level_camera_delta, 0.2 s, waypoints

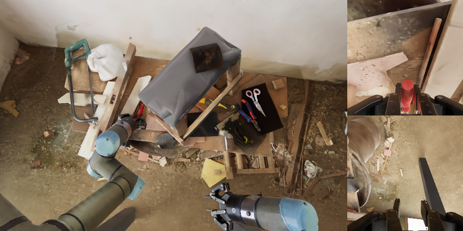R 116 752 -99, -51 86 -2, 3 0 -100, 36. L -171 941 255, 18 82 54, -95 -1 32, 21. Camera 977, 0 96 27, 100 0 0

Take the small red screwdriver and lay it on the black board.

R500500500500500500499 L499493495500500500479
